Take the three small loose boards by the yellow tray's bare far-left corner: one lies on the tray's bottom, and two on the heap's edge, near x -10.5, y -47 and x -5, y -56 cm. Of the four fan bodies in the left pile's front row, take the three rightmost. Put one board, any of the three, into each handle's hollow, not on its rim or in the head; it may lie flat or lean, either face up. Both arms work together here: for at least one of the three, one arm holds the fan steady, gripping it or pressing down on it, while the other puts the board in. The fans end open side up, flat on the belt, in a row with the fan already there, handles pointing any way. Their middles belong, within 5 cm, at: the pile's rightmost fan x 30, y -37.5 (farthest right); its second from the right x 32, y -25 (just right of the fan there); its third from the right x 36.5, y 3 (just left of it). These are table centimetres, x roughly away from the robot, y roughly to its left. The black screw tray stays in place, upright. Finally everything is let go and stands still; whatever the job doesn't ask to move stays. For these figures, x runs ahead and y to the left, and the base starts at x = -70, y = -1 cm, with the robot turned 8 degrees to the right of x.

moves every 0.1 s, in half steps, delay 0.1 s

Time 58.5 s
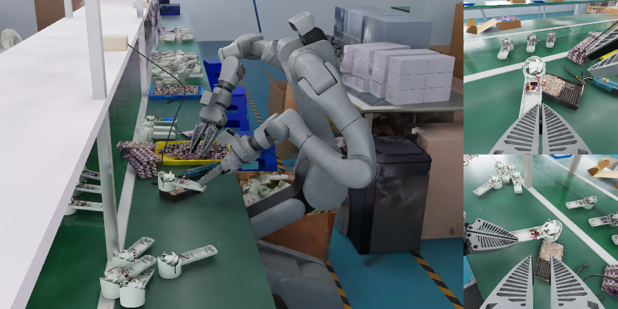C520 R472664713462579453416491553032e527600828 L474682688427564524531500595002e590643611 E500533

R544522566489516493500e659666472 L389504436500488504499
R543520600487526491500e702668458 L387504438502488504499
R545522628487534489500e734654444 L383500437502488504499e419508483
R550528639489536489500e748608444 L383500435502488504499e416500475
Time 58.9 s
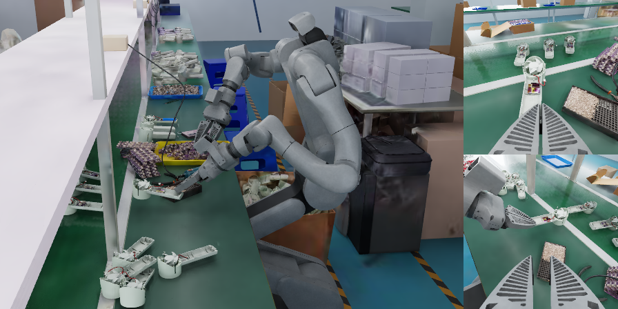C520 R475661716459575448416492554032e542618824 L453684676424562518524501597002e580646610 E500533

R555532627489534487500e742558443 L378496427497488506499
R557532581491524487500e686504465 L382498431499488506499
R542518542493514491500e626470483 L382498433501488506499
R523506514496504496500 L380498429499486506499
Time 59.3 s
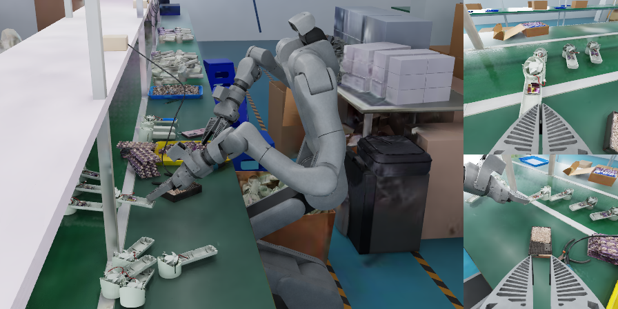C520 R480663736453573451427499569032e577628817 L431685663421560512516501599002e565646608 E500533

R512504503 L380496427499486506499
Re512464519 L381496433502488504499
Re516454525 L384496432502488504499
R506504499 L402510447500490504499
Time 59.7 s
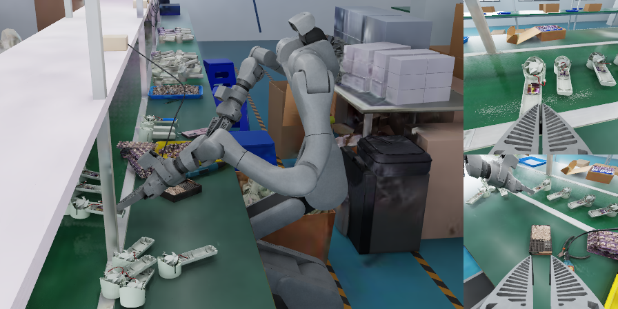C520 R482664737453573451428500570032e584623818 L408687649419559506508501600002e551645607 E500533

R504504500 L423524461500492504499
Re510458519 L452536480
Re512446525 L471538489
R504502496 L486530497
